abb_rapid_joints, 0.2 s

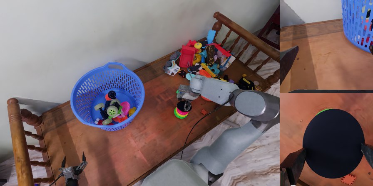R joints -76 -58 6 107 84 -22 -45, 335 -454 122, 0 0 -100, 71 -70 0, 79. L joints 98 -63 -73 -135 -39 36 26, 420 324 170, 93 -27 -26, -28 -96 0, 101. Camera 120 57 1081, 43 -26 -86, -52 -86 0
T_ROB_R: MoveAbsJ [-76.3,-58.2,5.5,107.5,83.6,-22.2,-44.6], vmax, fine, tool0;
T_ROB_R: g_MoveTo 79.3;
T_ROB_L: MoveAbsJ [97.9,-62.8,-72.5,-135.1,-38.5,35.9,26.5], vmax, fine, tool0;
T_ROB_L: g_MoveTo 101.4;

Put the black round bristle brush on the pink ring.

T_ROB_R: MoveAbsJ [-77.2,-57.4,5.6,107.8,83.6,-22.1,-43.1], vmax, fine, tool0;
T_ROB_R: g_MoveTo 38.3;
